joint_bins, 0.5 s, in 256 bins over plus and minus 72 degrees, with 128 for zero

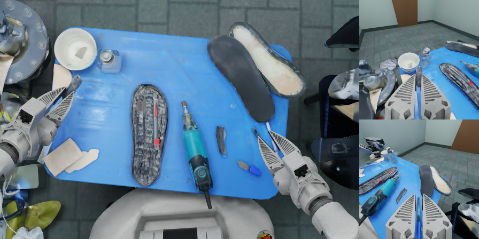R joints -82 -42 22 -143 45 -63 7, 441 -233 99, 64 32 -70, 45 -89 1, 22. L joints 45 47 -1 -114 -26 63 -35, 583 262 112, 58 -40 -71, -56 -83 1, 15. Camera 414 -19 1467, 7 0 -100, -6 -100 -1

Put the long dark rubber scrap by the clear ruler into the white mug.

128 128 128 128 128 128 128 46 60 124 188 186 144 113 99 29
